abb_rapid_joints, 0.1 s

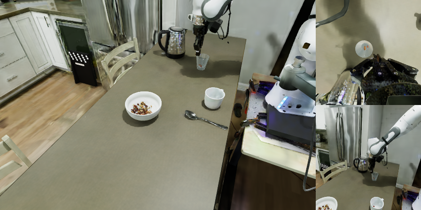R joints -3 2 -8 -138 -2 137 -8, 469 -96 121, -7 -4 -100, 1 100 -4, 11. Camera 264 915 620, 31 -68 -67, -91 -41 0
MoveAbsJ [-2.7,1.7,-7.9,-137.7,-2.2,137.0,-7.8], vmax, fine, tool0;
g_MoveTo 10.5;

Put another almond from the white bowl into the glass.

MoveAbsJ [-4.2,-1.5,-9.6,-142.1,-0.6,140.6,-11.8], vmax, fine, tool0;
g_MoveTo 0.0;
